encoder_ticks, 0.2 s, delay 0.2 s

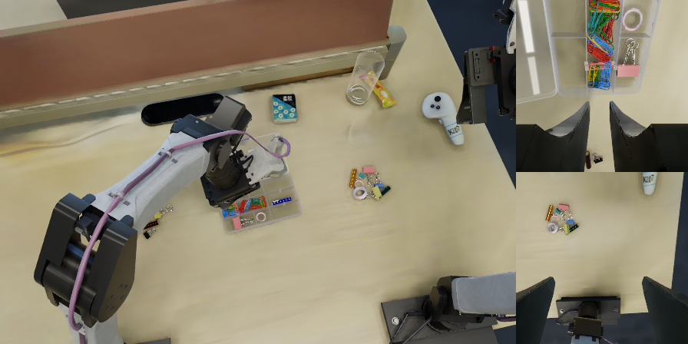R joints -12 86 110 -88 -4 -9, 272 -359 317, 44 -1 -90, -3 -100 0, 87. L joints -38 115 86 -55 16 41, 280 66 61, -9 -27 -96, -98 -16 14, 19. Camera 3 43 868, 38 -6 -92, -16 -99 0
1914,3024,3299,1046,1997,1946,87,1620,3351,3022,1417,2226,2518,19

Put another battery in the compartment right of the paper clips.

1914,3024,3299,1046,1997,1946,87,1700,3281,2957,1384,2243,2608,19
